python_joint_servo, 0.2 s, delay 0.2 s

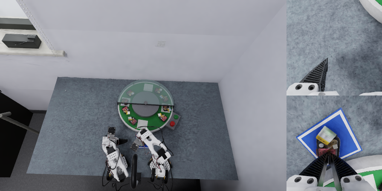R joints -43 -11 41 58 24, 134 -10 24, 5 1 -100, 53 85 3, 2. L joints -33 -104 89 67 -116, 126 173 40, 56 28 -78, 9 -96 -28, 113. Camera -82 -7 974, 46 0 -89, 4 -100 2
right.servo_j([-0.756, -0.189, 0.714, 1.007, 0.411])
right.gripper.move(0.002)
left.servo_j([-0.583, -1.822, 1.559, 1.163, -2.022])
left.gripper.move(0.113)

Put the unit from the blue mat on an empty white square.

right.servo_j([-0.737, -0.325, 0.788, 1.101, 0.466])
right.gripper.move(0.050)
